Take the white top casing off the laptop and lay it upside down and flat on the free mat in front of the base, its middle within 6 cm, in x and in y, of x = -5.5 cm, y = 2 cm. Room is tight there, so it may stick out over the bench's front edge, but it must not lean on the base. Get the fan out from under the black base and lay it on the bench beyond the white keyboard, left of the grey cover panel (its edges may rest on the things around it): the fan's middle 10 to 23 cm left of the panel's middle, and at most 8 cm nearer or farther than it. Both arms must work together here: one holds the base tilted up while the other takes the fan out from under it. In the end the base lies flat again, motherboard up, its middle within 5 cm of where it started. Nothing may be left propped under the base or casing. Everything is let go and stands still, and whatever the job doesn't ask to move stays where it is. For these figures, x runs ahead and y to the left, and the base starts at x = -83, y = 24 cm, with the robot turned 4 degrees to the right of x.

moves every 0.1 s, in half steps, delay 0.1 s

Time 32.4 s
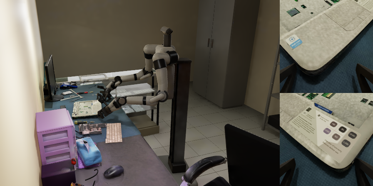C520 R415705749456559432423514562091e521649795 L427705688441559555559485579090e541653652

R503496478493498505500 L501498518503502505500
R502496486 L502500510504500503500
R498494498498500502500 L502498498502500502500
R497492508 L504496488500498500500
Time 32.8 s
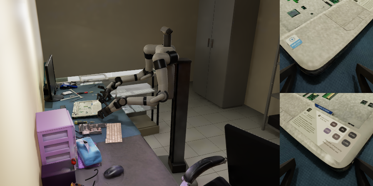C520 R415705749455557431422512562090e522649795 L427705687439557556560487579090e542654652

R496474514500502500500 L505480483
R495456517 L505464483498498498500
R502438514507504509500 L495456479496488497500
R510436512512506516500 L488456484496482497500
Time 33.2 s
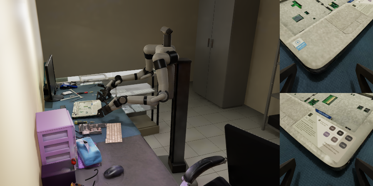C520 R415700750454557432422511562090e523649797 L427700685439558555559487580090e542653651

R526444502518508527489 L472468486496468501488
R540460502523510534489 L461484488496456501488
R548468501528510541485 L455498491494448499484
R550468502532512545492 L453502493494446499491
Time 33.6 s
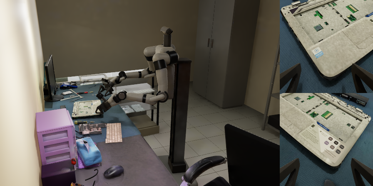C520 R419688751439554442426486565076e533649802 L421694682428559537539491592075e540655657

R549464499533512548486 L449506490494446497485
R549462497531512547491 L453510493494446497491
R545466497528510543488 L457508491494450497487
R543470494523508538494 L457498493496456501493
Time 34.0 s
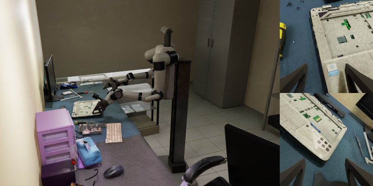C520 R428680751418542460442448563058e546649805 L411697679421561505504497600055e533658673

R529476498516506527494 L467492493496468501493
R521482497509504518500 L478494497498478500500e472486565
R508488499505502509500e501490508 L490496497498488500500e487492547
R503490496e497492508 L499500508
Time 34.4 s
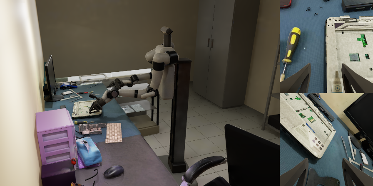C520 R433677751411532467454433558051e552649805 L405695676421560485483501599046e525655685

R500494498 L506508511
R498490500 L505510505
R498492500 L505506505
R498492500 L504504503
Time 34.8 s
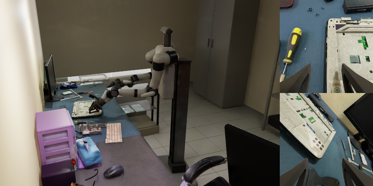C520 R433677751411532467454432558051e552648806 L405696676421560485482501598046e525655687

R500494500
R500496500
R500496500
hold
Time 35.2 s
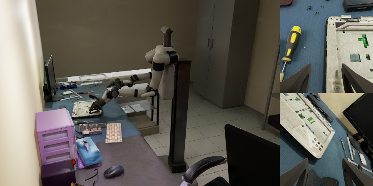C520 R433677751411531467455433558051e552648806 L405696677422560485482501598046e525655687

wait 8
L496500501
L493504503
L486512502
L480510499e480486523
L483502495e484486528
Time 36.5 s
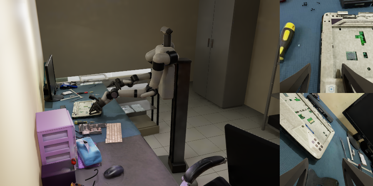C520 R433677751411531467455433559051e552648806 L404699678422561486483500598046e524654688

L486502502
L491512505502502500500
L492512501
L489500492
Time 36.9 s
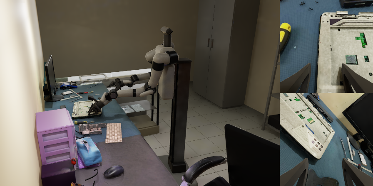C520 R433677751411531467455433559051e552648806 L402701679422561487483499598046e521653691

L491500495e489490517
L493504495e491490519
L496504501
L499510504
